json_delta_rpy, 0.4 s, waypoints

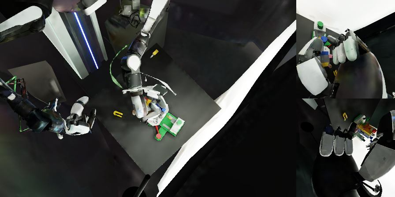R 326 -259 177, 1 99 -14, -55 12 83, 55, tips 35 114 71, 39 35 78, 22 74 5, 36 74 -9, 47 74 -25. L 562 -54 207, 39 41 -82, 60 -79 -11, 12, tips 43 -90 73, 42 -50 75, 28 -73 16, 41 -70 3, 56 -67 -11. Camera 691 -271 1244, -19 19 -96, 70 71 0

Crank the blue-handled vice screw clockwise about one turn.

{"right": {"position": {"x": 0.0, "y": -0.1, "z": 0.0}, "grip": 0.64, "thumb": {"thumb_x": 0.1, "thumb_y": -0.8, "thumb_z": 0.0}, "index": {"index_x": 0.0, "index_y": 0.2, "index_z": 0.0}}, "left": {"position": {"x": -10.1, "y": -12.0, "z": -1.2}, "rotation": {"roll": -0.4, "pitch": -0.1, "yaw": -0.5}, "grip": 0.00, "thumb": {"thumb_x": 0.0, "thumb_y": -0.1, "thumb_z": 0.0}, "index": {"index_x": 0.0, "index_y": 0.4, "index_z": 0.2}}}
